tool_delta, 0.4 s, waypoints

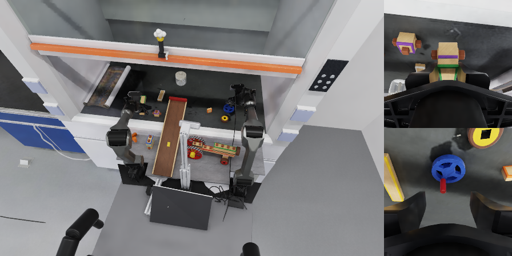R 273 988 893, -12 87 48, -98 -2 -20, 58. L -315 1015 868, 0 80 60, -100 0 1, 31. Camera 1108, 1 82 58, 100 -1 0

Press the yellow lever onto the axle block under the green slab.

R469458509504491503501 L500500500499499499484
